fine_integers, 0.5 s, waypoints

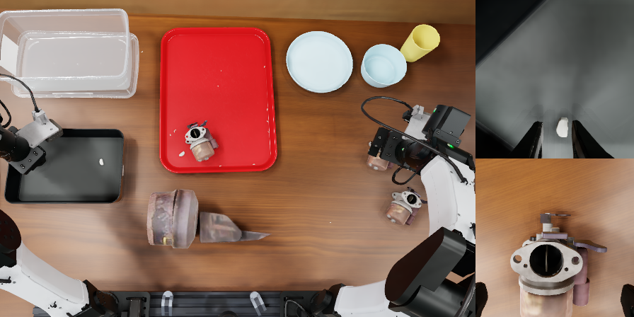R 367 -426 78, 32 -11 -94, -35 -94 -1, 92. L 343 447 23, -1 0 -100, -63 -78 1, 21. Camera 155 -10 877, 22 -4 -97, 0 -100 5
36693,-42608,7783,29946,-5372,5269,9194,34294,44709,2316,29586,-10479,-121,2138

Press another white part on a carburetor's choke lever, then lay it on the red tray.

37060,-42743,4477,29974,-5510,4976,9240,34163,44486,2103,29571,-10344,-138,2148
